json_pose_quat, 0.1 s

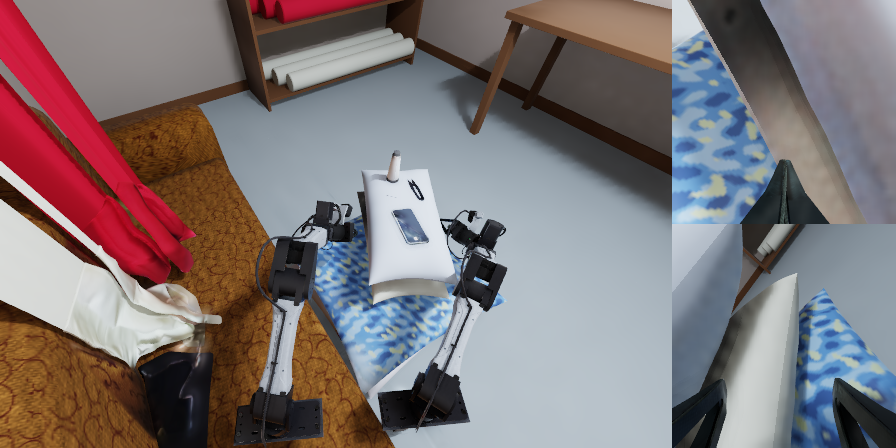R 604 -447 87, 87 42 -26, 11 -69 -72, 73. L 561 -75 139, 37 -69 -62, -48 -72 51, 0. Camera -86 27 1012, 62 -3 -78, -8 -100 -2
{"right": {"position": [0.604, -0.447, 0.087], "rotation": [0.364, -0.779, 0.157, -0.486], "gripper": 0.073}, "left": {"position": [0.561, -0.075, 0.139], "rotation": [0.340, 0.885, -0.164, 0.274], "gripper": 0.000}}

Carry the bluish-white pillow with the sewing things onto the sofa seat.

{"right": {"position": [0.617, -0.425, 0.096], "rotation": [0.360, -0.782, 0.150, -0.487], "gripper": 0.072}, "left": {"position": [0.563, -0.097, 0.138], "rotation": [0.336, 0.888, -0.162, 0.268]}}
